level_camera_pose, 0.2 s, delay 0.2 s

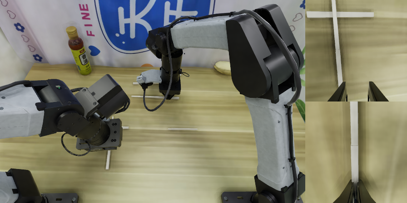R 65 542 433, 2 100 -2, 4 2 100, 5. L -101 492 230, 18 96 20, 98 -18 1, 24. Camera 555, 2 80 60, 100 -2 0
R516635358502600498504502600005 L475623308518596520598482501024

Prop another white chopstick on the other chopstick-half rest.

R516628359498600504504496600000
